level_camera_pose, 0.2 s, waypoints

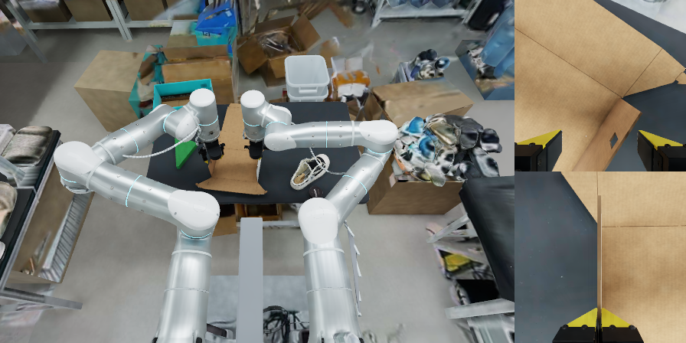R -18 1174 822, 4 100 -1, -99 4 14, 2. L -251 1143 798, -6 100 1, -91 -5 -42, 68. Camera 1266, -2 85 53, 100 2 0
R495793456504600499401504514002 L437786450494600501409495458068

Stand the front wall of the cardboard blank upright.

R495793456504600499401504514000 L438786446495600500414496450068
